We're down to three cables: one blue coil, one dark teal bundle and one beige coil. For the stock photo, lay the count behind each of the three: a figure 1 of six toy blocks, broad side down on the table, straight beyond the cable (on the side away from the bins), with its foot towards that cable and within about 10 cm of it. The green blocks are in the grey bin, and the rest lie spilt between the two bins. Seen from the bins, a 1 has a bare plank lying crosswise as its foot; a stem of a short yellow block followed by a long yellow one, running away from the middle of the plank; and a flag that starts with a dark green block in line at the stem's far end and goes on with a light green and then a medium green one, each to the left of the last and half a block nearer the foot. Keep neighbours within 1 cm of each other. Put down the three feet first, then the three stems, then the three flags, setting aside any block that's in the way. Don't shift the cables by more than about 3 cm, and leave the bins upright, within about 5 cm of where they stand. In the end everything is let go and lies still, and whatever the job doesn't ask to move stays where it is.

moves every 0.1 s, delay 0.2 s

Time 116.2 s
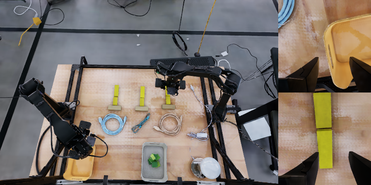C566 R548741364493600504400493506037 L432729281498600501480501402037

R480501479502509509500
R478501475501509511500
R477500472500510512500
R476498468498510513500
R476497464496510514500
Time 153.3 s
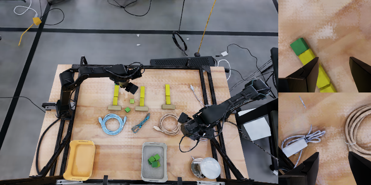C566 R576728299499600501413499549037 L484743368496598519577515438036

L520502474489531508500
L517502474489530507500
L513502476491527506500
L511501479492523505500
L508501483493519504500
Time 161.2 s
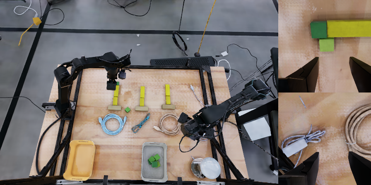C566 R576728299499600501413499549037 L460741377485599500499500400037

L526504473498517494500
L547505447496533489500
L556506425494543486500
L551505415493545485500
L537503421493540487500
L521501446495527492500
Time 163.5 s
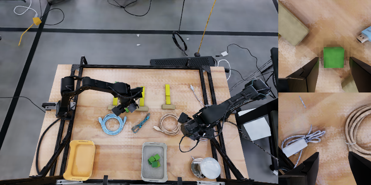C566 R576728299499600501413499549037 L486754335508599490428498430037

L500507499
L500504500500499500477
L500502500500499500477
L500501500500500500485
L499501500500500500487
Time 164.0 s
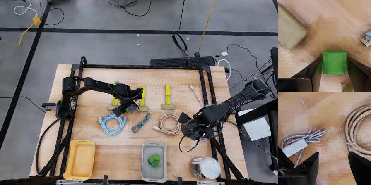C566 R576728299499600501413499549037 L487757335508599490429498430027

L500500499500500500487
L499500500500500500487
L499481500
L499460500
L501468500
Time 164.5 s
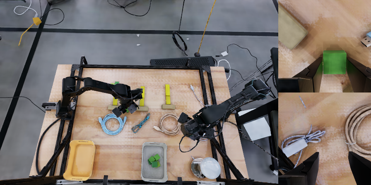C566 R576728299499600501413499549037 L486753335508599490429498430027

L501488500
hold
hold
hold
L497500507500497500490
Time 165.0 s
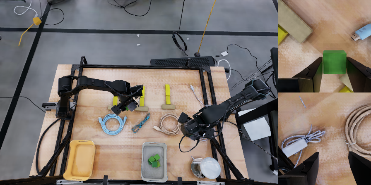C566 R576728299499600501413499549037 L486747335508599490429498429027

L488500527500488500490
L475500548500478500490
L461501563500469500490
L450502567500465500490
L443503562500463500490
L444503550500466500490
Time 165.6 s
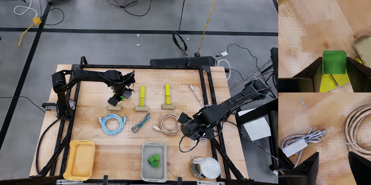C566 R576728299499600501413499549037 L472748358511599494461498408027

L452503535500473500490
L469502519500483500490
L488500507500493500490
L498499501
hold
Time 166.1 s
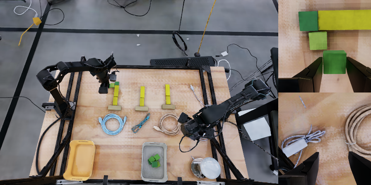C566 R576728299499600501413499549037 L453749374512599499500499400027

hold
hold
L497503503500501499490
L492505506500502499490
L492505506
L497508502
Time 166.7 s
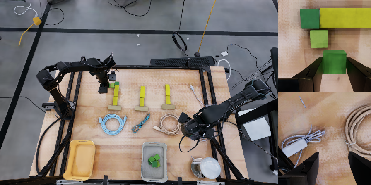C566 R576728299499600501413499549037 L451750375513599498499499400027

L501512501
L501516500
L500510500
L501506500
L502505500
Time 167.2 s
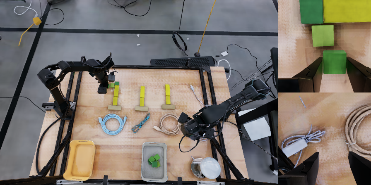C566 R576728299499600501413499549037 L451755376513599499499499400027

L501505500
L500504500
L500501500500500500514
L500500500500500500510
L500500500500500500508
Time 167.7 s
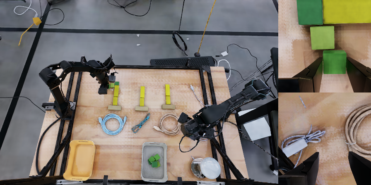C566 R576728299499600501413499549037 L451756376513599499499499400028

hold
hold
hold
L500480500
L500460500
L491449492
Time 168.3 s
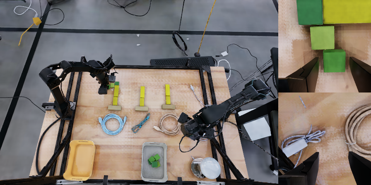C566 R576728299499600501413499549037 L451754376513599499499499400037

L482450484
L486470488
L495490497
hold
hold
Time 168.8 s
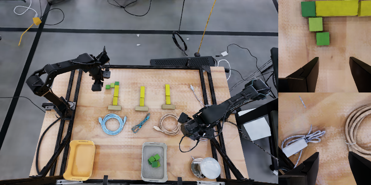C566 R576728299499600501413499549037 L447736372513599498499499400037

hold
R496499498500499501500
R486496492501495502500
R473492482502490504500
R461490472503485505500
R452491463503482507500
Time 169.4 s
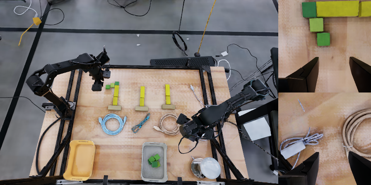C566 R569726294495600502409495541037 L447736372513599499499499400037

R448493455504479508500
R447497449505478508500
R449502445505478508500
R455506444504479508500
R462510447504481508500
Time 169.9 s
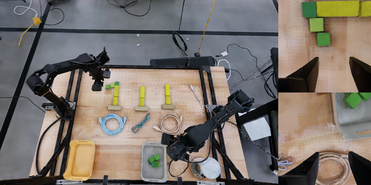C566 R543725271482598505402481505037 L447736372513599499499499400037

R470511453504484507500
R479510464503488505500
R488506478502493503500
R495502492501497501500
R499500498
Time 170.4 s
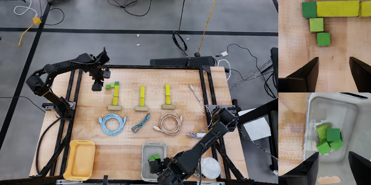C566 R532730253473596505405474482037 L447736372513599499499499400037

hold
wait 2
R498506501
R497512501499500501500
R496515502
R496515502
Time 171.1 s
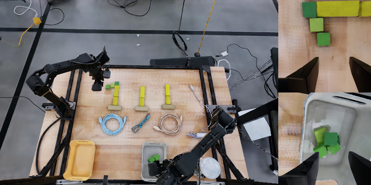C566 R531733253472596505405473482037 L447736372513599499499499400037

R496513502499500501500
R496514502
R497514502
R497514502499500501500
R496515502
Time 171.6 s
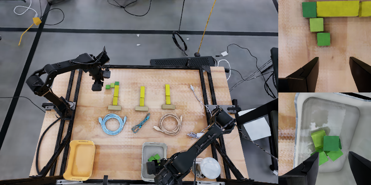C566 R529739254470595503406471483037 L447736372513599499499499400037

R496514502
R496514501
R496513500
R496513500
R496512501
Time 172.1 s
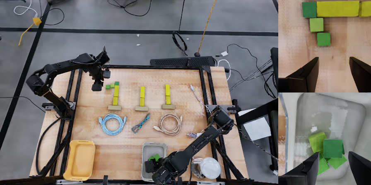C566 R527746255470595503406471483037 L447736372513599499499499400037

R497509500
R498508500
R499505500500500500477
R499501501500500501477
R500500500500500500486
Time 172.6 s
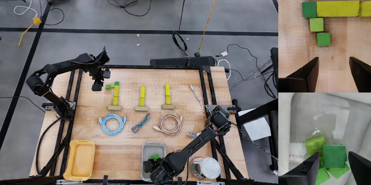C566 R526750255470595503406471483028 L447736372513599499499499400037

R501500500500500500488
R500500500500500500488
R500500500500500500488
R506480500
R513460499
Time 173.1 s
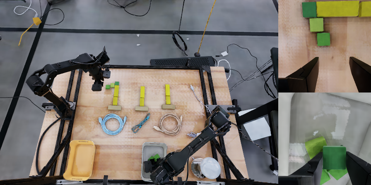C566 R526749255470595503406470483027 L447736372513599499499499400037

R516449499
R517450499
R516450499
R516450499
R510470500
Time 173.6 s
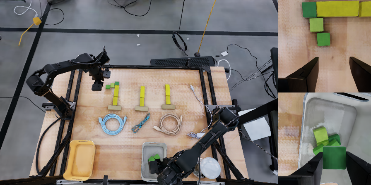C566 R534725254470595502406471483027 L447736372513599499499499400037

R503489501
hold
hold
hold
hold
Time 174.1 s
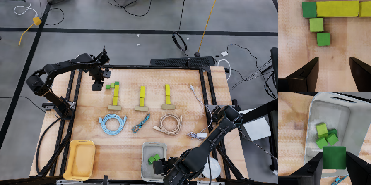C566 R536720254470595502406470483027 L447736372513599499499499400037

hold
R498502502
R494503509501500499490
R487505520502500497490
R481508531502501496490
R477511542503502494490
R475513551503501493490
R475514561502501492490
